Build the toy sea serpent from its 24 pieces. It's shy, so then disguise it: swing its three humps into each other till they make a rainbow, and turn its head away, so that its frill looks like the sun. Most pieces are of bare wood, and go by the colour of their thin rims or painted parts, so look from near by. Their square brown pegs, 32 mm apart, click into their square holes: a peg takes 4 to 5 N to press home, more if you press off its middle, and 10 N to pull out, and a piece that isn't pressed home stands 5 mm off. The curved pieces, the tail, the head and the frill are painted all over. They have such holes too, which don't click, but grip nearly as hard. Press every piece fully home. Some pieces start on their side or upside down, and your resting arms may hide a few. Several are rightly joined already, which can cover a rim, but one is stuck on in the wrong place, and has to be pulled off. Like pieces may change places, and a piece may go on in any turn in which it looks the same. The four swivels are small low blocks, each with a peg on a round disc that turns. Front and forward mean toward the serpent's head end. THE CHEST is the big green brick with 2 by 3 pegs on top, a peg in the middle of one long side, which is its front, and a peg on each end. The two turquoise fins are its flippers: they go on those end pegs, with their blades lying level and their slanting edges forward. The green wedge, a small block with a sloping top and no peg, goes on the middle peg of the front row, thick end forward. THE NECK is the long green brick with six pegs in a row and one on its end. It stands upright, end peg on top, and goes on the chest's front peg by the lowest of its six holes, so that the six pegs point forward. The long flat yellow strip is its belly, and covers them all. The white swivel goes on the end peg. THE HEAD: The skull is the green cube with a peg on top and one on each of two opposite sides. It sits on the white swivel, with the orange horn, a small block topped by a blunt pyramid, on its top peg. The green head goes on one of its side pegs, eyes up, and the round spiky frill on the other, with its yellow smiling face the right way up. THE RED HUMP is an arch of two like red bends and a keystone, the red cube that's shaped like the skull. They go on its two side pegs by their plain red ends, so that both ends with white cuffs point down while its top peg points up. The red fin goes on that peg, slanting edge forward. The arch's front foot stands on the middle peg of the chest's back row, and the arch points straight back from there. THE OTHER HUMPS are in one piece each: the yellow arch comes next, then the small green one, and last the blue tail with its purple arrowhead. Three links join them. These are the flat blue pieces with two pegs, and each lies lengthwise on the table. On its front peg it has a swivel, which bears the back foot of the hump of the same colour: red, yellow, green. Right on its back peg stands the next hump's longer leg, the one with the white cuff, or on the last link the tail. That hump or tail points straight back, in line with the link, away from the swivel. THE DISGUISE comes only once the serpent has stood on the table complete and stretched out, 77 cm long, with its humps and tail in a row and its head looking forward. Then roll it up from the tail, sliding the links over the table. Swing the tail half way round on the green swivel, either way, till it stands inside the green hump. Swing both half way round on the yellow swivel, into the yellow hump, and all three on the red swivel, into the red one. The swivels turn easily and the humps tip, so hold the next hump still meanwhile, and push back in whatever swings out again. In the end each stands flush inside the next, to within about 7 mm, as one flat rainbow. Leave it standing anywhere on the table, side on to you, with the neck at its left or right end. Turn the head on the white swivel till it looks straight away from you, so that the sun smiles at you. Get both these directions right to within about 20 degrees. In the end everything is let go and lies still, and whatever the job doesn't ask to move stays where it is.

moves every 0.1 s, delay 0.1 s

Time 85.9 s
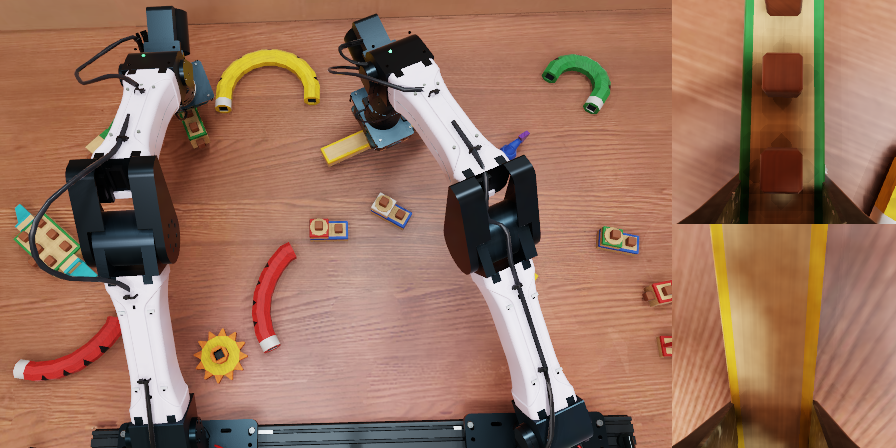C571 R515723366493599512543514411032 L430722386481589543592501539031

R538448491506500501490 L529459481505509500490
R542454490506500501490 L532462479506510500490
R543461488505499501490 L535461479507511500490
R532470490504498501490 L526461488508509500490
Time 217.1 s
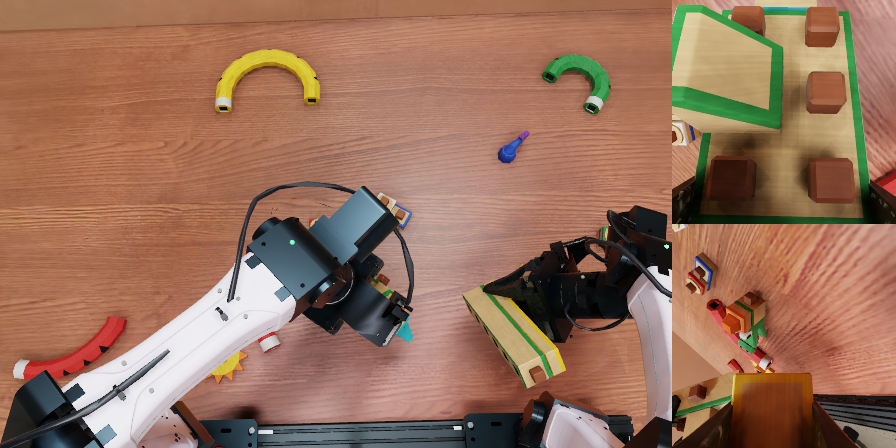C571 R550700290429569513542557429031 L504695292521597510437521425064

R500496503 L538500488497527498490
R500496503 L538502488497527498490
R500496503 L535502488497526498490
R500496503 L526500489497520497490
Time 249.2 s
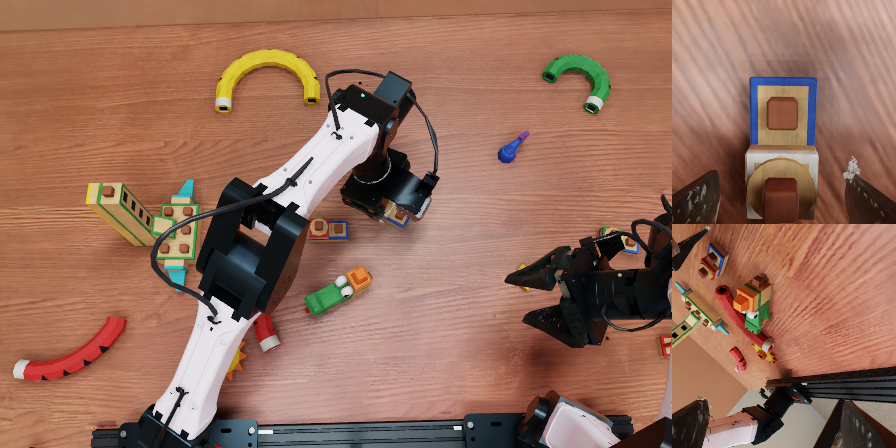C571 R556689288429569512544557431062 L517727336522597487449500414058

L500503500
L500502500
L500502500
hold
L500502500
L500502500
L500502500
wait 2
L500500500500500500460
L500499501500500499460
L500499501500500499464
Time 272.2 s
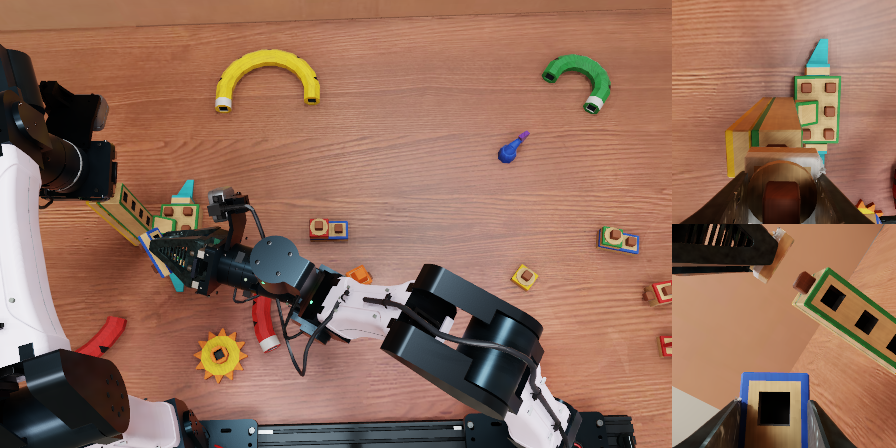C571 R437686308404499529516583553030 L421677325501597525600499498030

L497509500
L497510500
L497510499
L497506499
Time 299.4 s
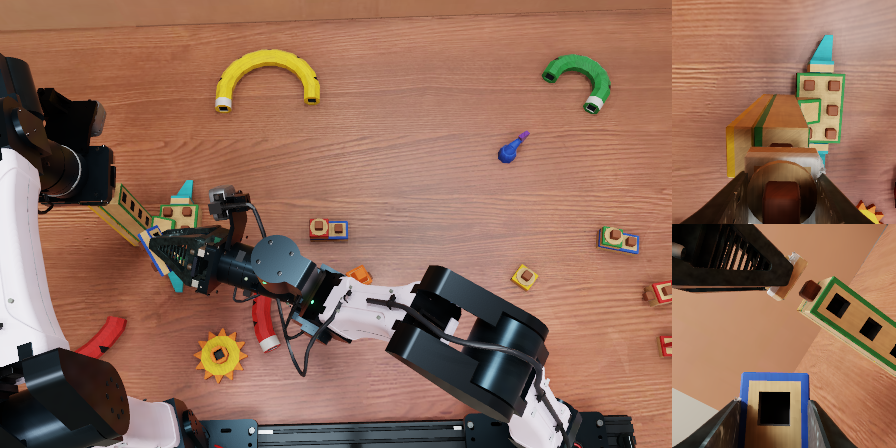C571 R438684308405499530516583553031 L420679324501597524600499501030

L499499502501500500490
L499502503
L499505504500500499490
L499506504
L499506504
L500504504500501500490
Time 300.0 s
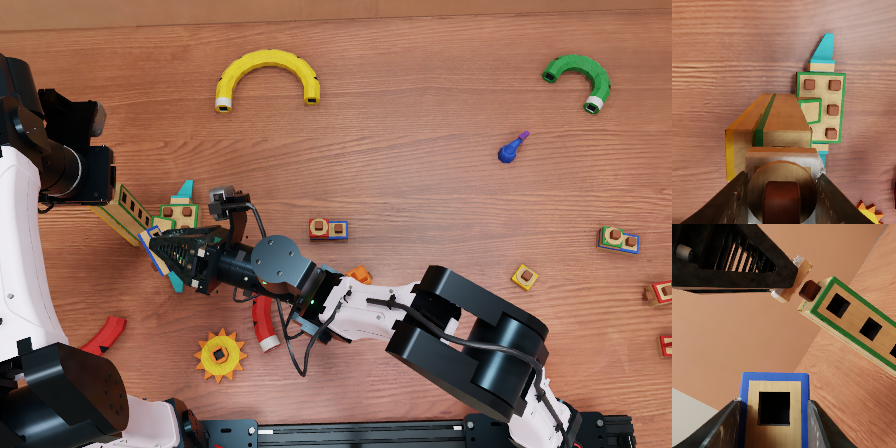C571 R438684308405499530516583553031 L419680324502597523600498501030

L500503503
L500504503
L500504503500501500490
L500504504
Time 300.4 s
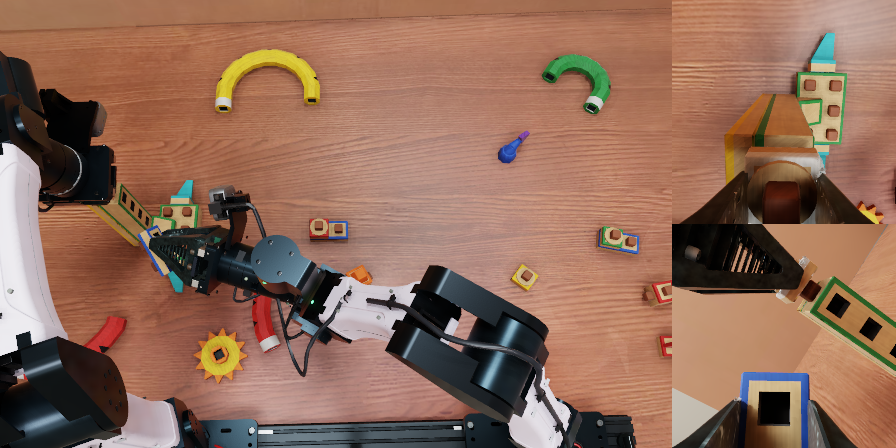C571 R438684308405499530516583553031 L419681325502597522600498501030

L500505504499501499490
L500505504
L499503503
L499500502
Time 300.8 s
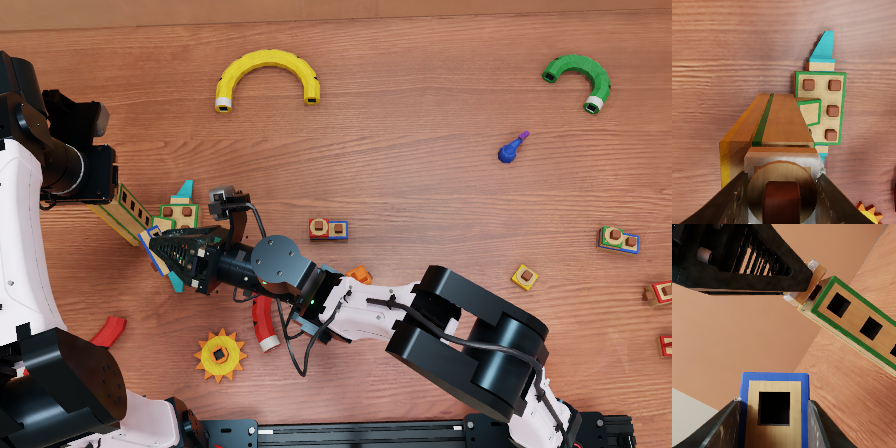C571 R438684308405499530516583553031 L419682325503598521600496501030

L499500502
L499500502
L499500502
L499500502
L499500502
L499500502
L500500502
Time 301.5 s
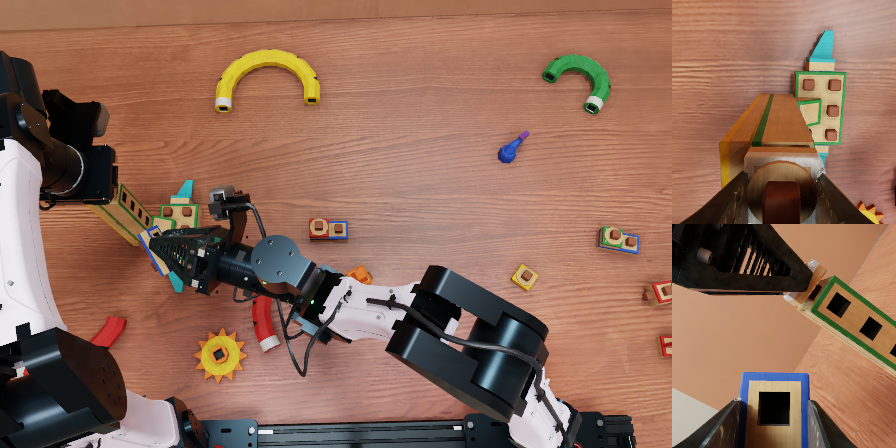C571 R438684308405499530516583553031 L419682325503598521600496500030

L500500502
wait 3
L500503500501500501490
L500505498502500502490
L501510495500500501490
L503514489496500500490
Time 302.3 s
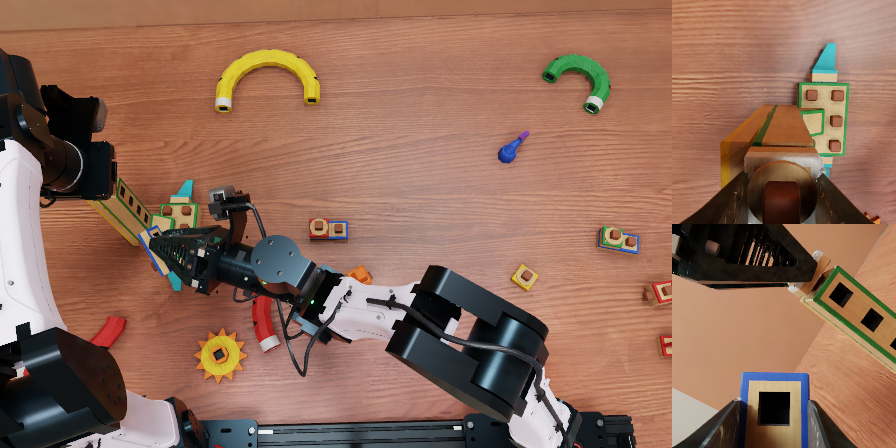C571 R438684308405499530516583553031 L418682327502597525600498500030

L504517488494500499490
L504518488493500499490
L503517490494500499490
L503517490494500499490
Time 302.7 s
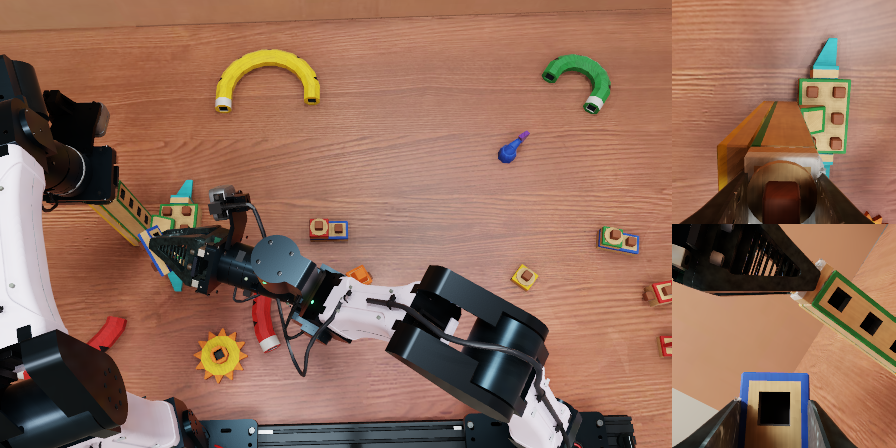C571 R438684308405499530516583553031 L419684326502597524600498500030

L503516490494500499490
L503516490494500499490
L503516490494500499490
L503509493497500500490
L502502496500500500490
L502502495
L503503495
L503503495
L503503495
L503503495
L503503495
L502502496
L502502497
L502502497
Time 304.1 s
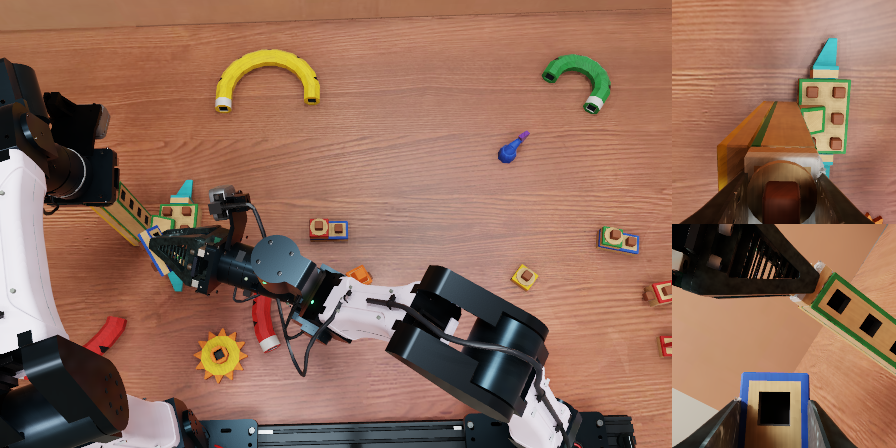C571 R438684308405499530516583553031 L419684326502597525600498500030

L502502497
L502502497
L502502497
L502502497
L501502497
L501502497
L501502498
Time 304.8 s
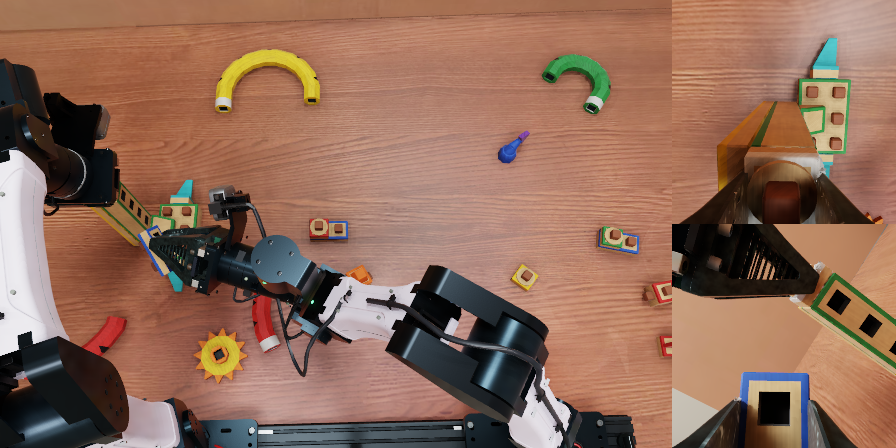C571 R438684308405499530516583553031 L419684326502597525600498500030

L501502498
L500502498
L500502498498500500532
L501502498498500500532
L500502498499500500525
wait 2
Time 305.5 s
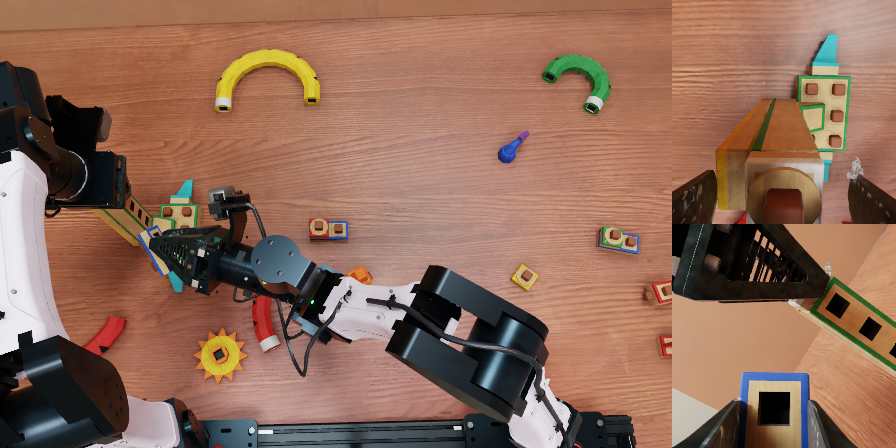C571 R438684308405499530516583553031 L419685325502597524600498500061

L500497501
R508500502495501500490 L499482501502500501500
R515501504490501499490 L498467500504500502500
R522501504485501499490 L496452502507500503500
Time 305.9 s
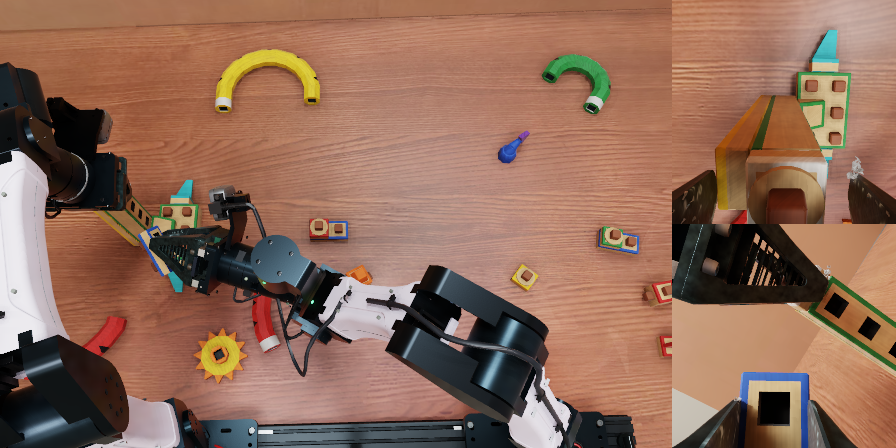C571 R438685308405500530516584551031 L419684324502597522600497500061

R521494504488501500490 L495458506508500503500
R521483504488501503490 L501457502508500500500
R521481504486500504490 L507455496507499496500
R523485504484500503490 L510451497508499495500
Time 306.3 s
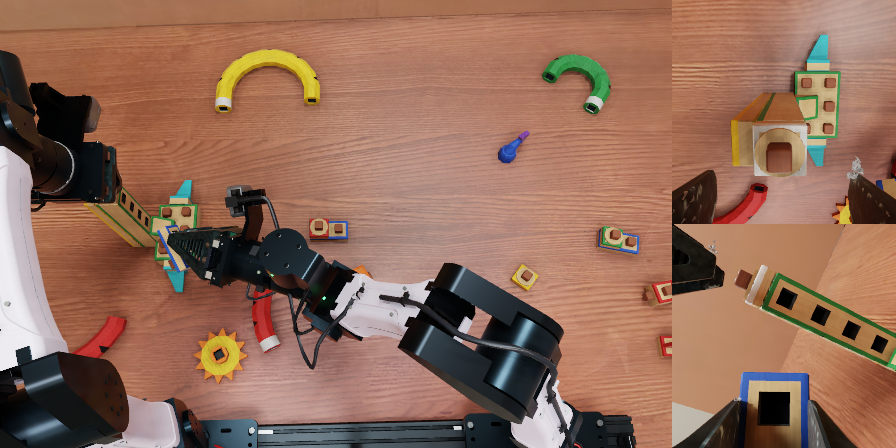C571 R443689310406509533522590538031 L420674323502597524600498500061

R525488506482500503490 L519453499512498491528
R526488505481500503490 L527457499514497487528
R523487503483499503490 L528464498513497486513
R524486503481499503490 L535474496512497482500
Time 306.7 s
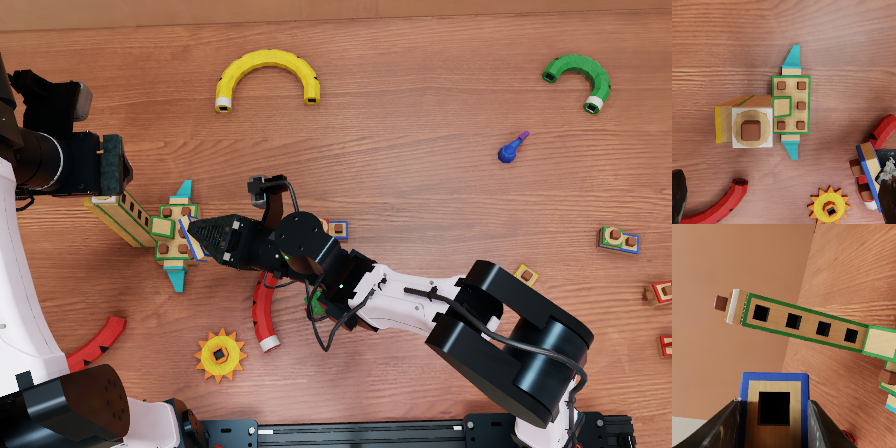C571 R451690315407517534524595518031 L426663321511594532599487502089

R527487503479500503490 L541486495510497478500
R530486505476500503490 L546494496509497475500
R530484506476500504490 L548496499510497474500
R527478508476500505490 L548496500511497474500
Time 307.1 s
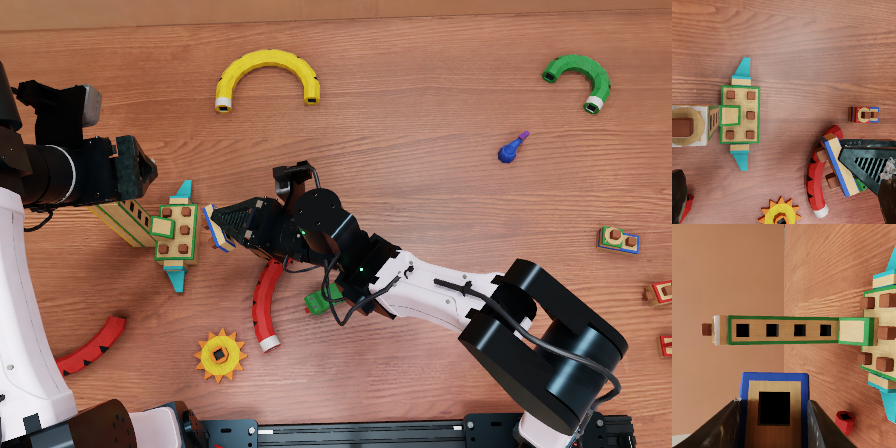C571 R458690318409526532526596497031 L435662321526588540596471503089

R524473509477499506490 L549496498510496473500
R522468510478499507490 L549497497510496472500
R520461512480499509490 L549499496509497472500
R521461510481499509490 L548501494507497471500
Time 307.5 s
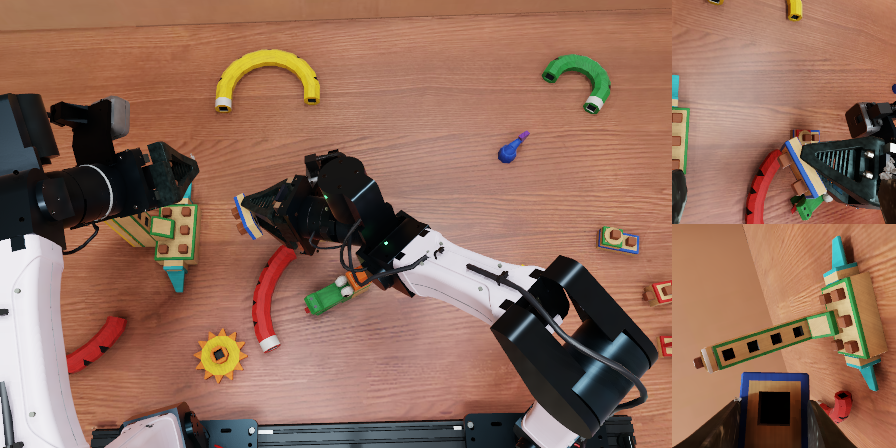C571 R467692323411537527527591468031 L448665322543573553586450500089

R522466509480499507490 L547502494506497471500
R519471505483498506490 L540502493503497475500
R514472504487498507490 L532502492500498478500
R511473503489498507490 L526502494500498481500
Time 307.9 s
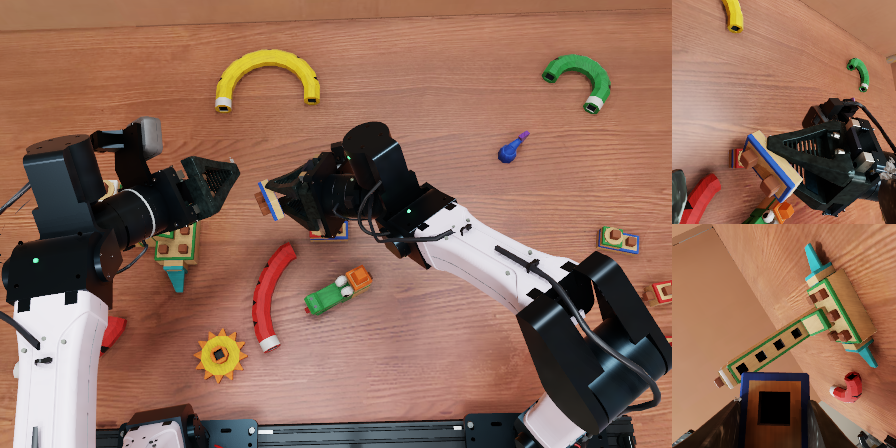C571 R476691327411542520525579444031 L462668322557553562571430495089

R510476503490498506490 L524502495501498483500
R511480504490498504490 L524505495501499484500
R511484505489498504490 L523506495501499485500
R511488506489499503490 L522509495500499485500
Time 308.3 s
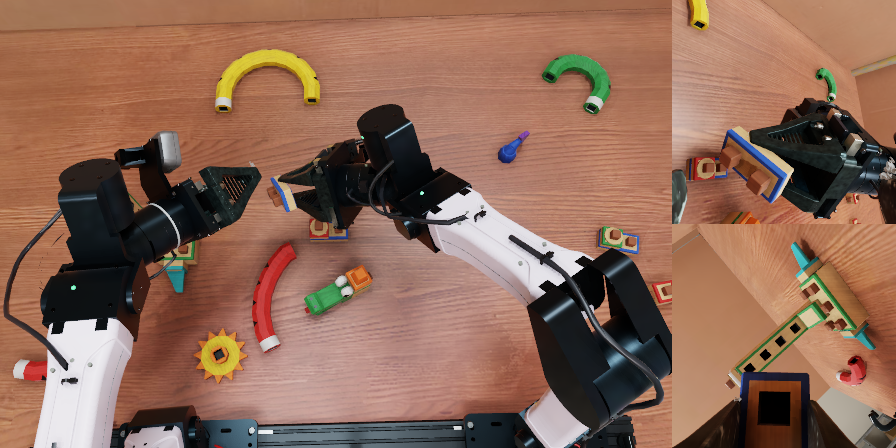C571 R480690329412544514524570433031 L469671322563541566560421491089

R510493507488499503490 L521510496500498486500
R512496507486499502490 L522517497500498485500
R514495508484499502490 L523525499500497484500
R515491509485499503490 L523533500497496484500
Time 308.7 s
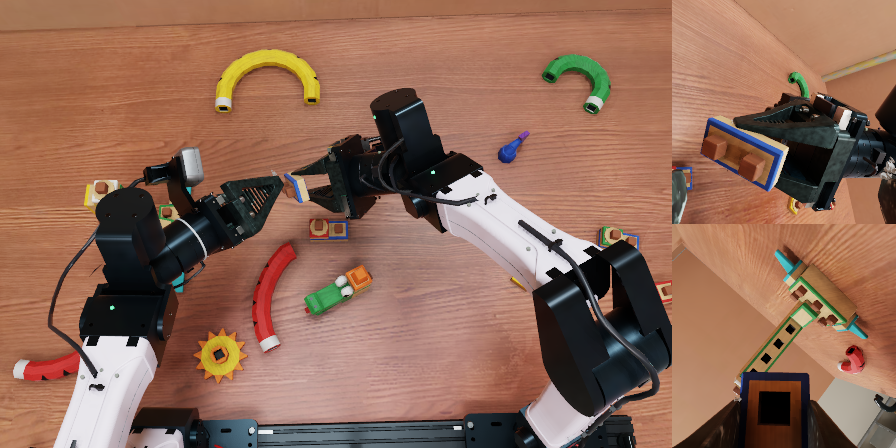C571 R484691331413548509524559423031 L476675321568528568550415484089

R516488510485499504490 L524537505495495485500
R517489510484499504490 L524538510494494486500
R514489509486499504490 L519531511494494489500
R514489509487499505490 L516517520494494493500
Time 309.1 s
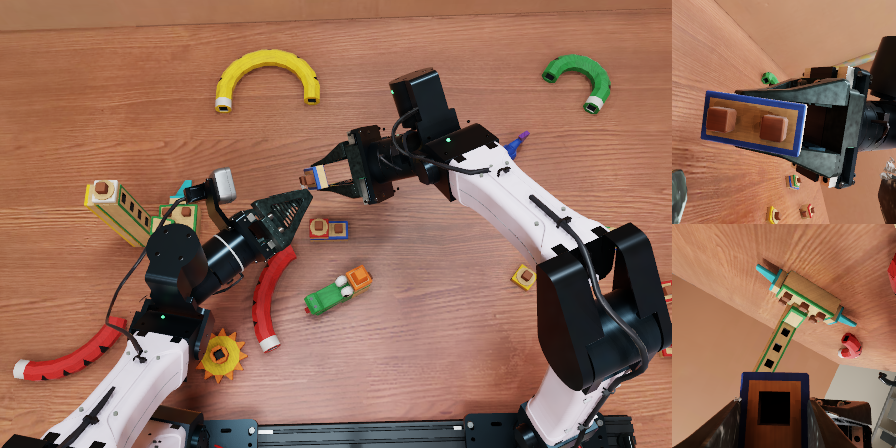C571 R491692334414550501523542412031 L486685322572514568536409480089

R514489508488499505490 L516499528498495495500
R513489509489499505490 L517485533503496496500
R508489507494498505490 L513477529506497497500
R504496505497498505490 L506486518503497498500
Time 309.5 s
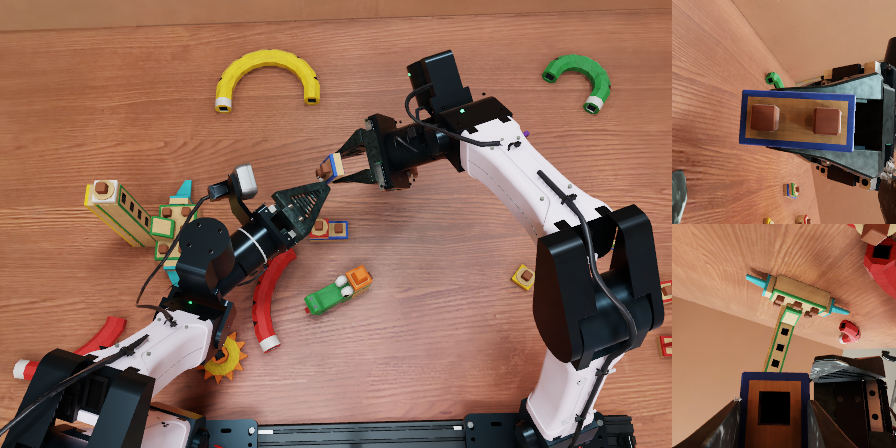C571 R496692336414550495521526406031 L491689327571515569533407486089

R503502502498498504490 L502494508
R504507501497498504490 L501498505500498500500
R504507501497499503490 L500500503
R503504500497499503490 L500502502499499500500
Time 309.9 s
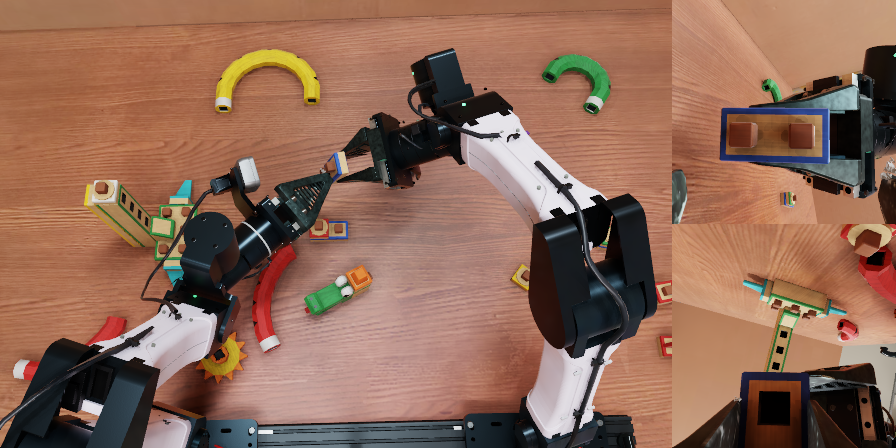C571 R498695337414550493521522405031 L492689329570514570533407486089

R503503499497499503490 L500504501
R503503499497499504490 L500505500498500500500
R502498499499499504490 L500504501
R502493497500499504490 L500501502
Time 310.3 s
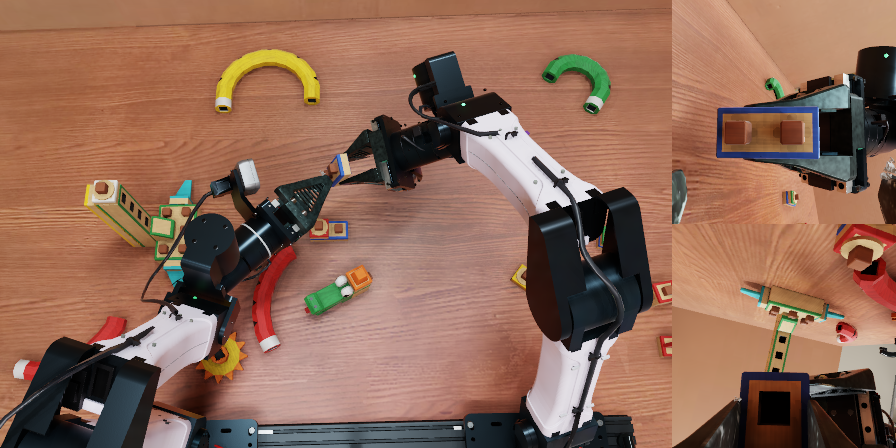C571 R499697337414549492521519404031 L492690328570514570533407487089

R501491496501498504490 L500501502
R501491496501498504490 L501501502
R501491497501499504490 L501501502
R501491497501499504490 L500501502
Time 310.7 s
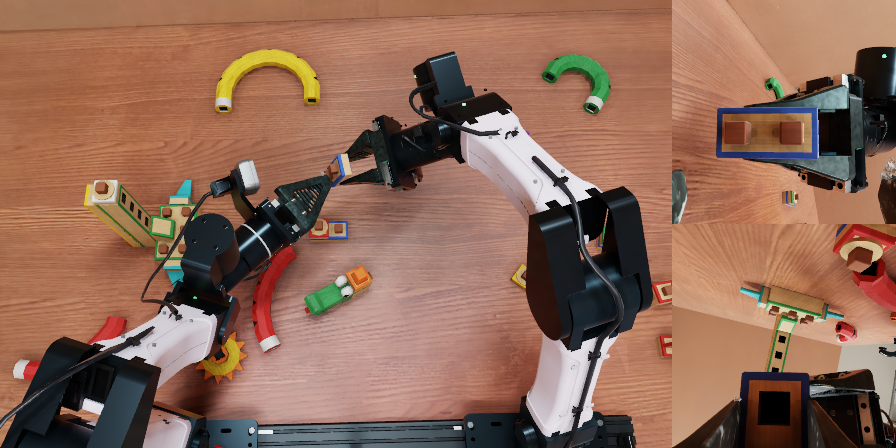C571 R499697337413549491521520404031 L492690328570514570533407487089

R501491497500499504490 L500501502
R501491497500499504490 L500501502
R501491497500499504490 L501501502
R501491497500499503490 L501501502
R501492497500499503490 L500501502
R501492498501499503490 L500501502
R501492498501499503490 L500501502
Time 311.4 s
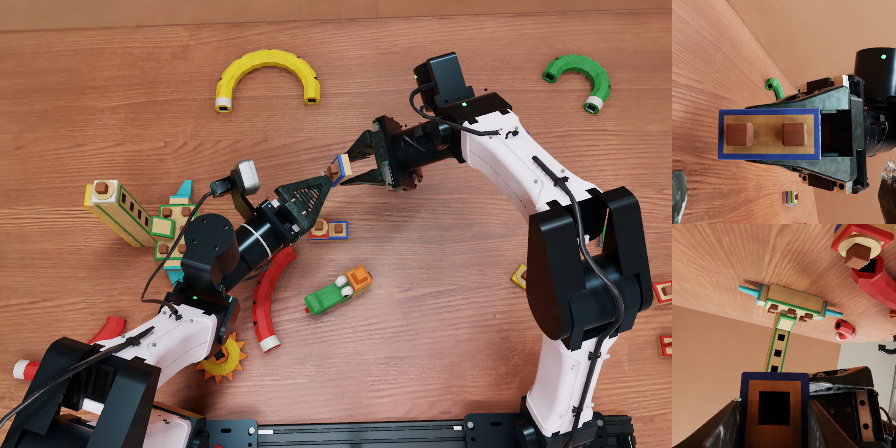C571 R499697337413549491521519404031 L492690328570514570533407487089

R501492498501499503490 L501501502
R501493498 L500501502
R501493498 L500501503
R501493498 L500501502
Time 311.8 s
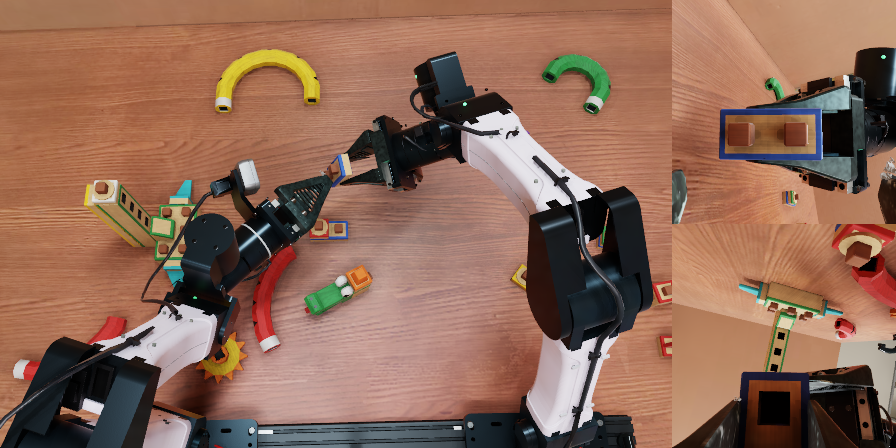C571 R499697337413548491521520404031 L492690328570514570533406487089

R501493498 L501501502
R501493498 L500501502
R501494499 L500501502
R500495498 L500501502
R500495499 L501501502
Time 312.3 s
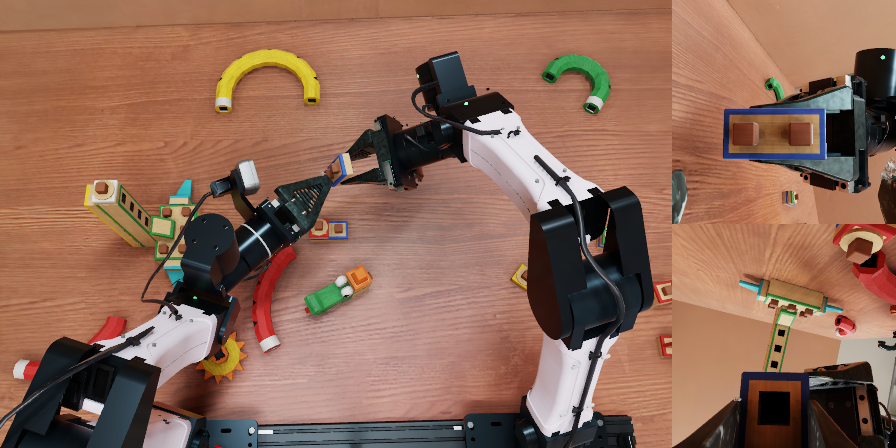C571 R499696337412547490521520404031 L492690328570514570533406487089

R500496499 L500501502
R500496499 L500501502
R500496499 L500501502
R500496499 L501501502
R500496499 L500501502
R500497499 L500501502
R500497499 L500501502
R500497499 L500501502
R500497499 L500501502
R500497499 L501501502
R500497499 L501500502
